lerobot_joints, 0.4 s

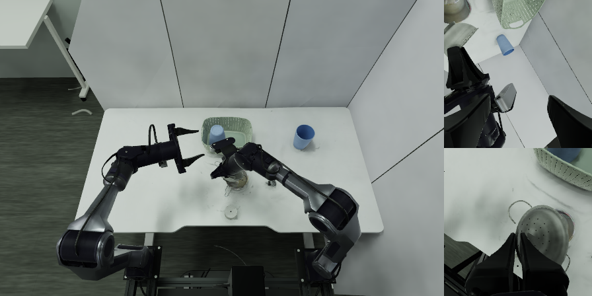R joints 46 105 -80 6 50 13, 285 22 171, 18 34 -92, 52 -83 -20, 6. L joints -5 80 -52 -83 55 -41, 324 107 297, 44 -84 -32, 82 23 52, 72. Camera -84 10 1015, 48 2 -88, 2 -100 -1
{"right_j1.pos": 46.1, "right_j2.pos": 104.5, "right_j3.pos": -80.3, "right_j4.pos": 6.0, "right_j5.pos": 50.1, "right_j6.pos": 13.1, "right_grip.pos": 6, "left_j1.pos": -5.1, "left_j2.pos": 79.9, "left_j3.pos": -51.7, "left_j4.pos": -82.9, "left_j5.pos": 55.1, "left_j6.pos": -41.1, "left_grip.pos": 72}

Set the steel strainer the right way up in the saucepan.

{"right_j1.pos": 53.4, "right_j2.pos": 109.9, "right_j3.pos": -76.9, "right_j4.pos": -20.1, "right_j5.pos": 48.8, "right_j6.pos": 30.4, "right_grip.pos": 0, "left_j1.pos": -5.1, "left_j2.pos": 79.9, "left_j3.pos": -51.7, "left_j4.pos": -82.9, "left_j5.pos": 55.1, "left_j6.pos": -41.1, "left_grip.pos": 73}
